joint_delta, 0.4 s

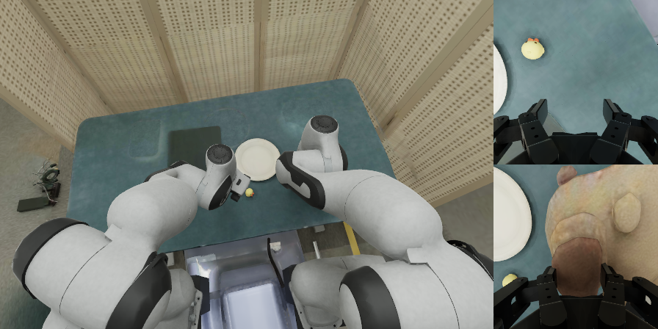R joints 0 -21 1 -161 2 139 -13, 357 -243 168, -2 1 -100, -53 -85 0, 46. L joints 12 -5 -45 -156 -3 151 49, 344 42 107, 2 4 -100, -83 56 1, 66. Camera 2 -19 1063, 43 -3 -90, -10 -100 -1

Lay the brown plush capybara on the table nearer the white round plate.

R504489502507489495518461 L493605482575607500375501
